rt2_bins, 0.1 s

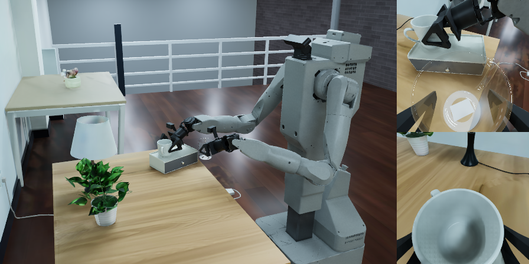R 786 -196 112, 84 33 -43, 37 -93 1, 90. L 611 -44 139, 37 -83 -43, -91 -41 1, 70. Camera 1332 1675 912, -35 -87 -34, -93 37 0

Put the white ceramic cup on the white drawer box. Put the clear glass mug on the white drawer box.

0 125 128 130 131 127 131 1 128 128 128 128 128 128 174
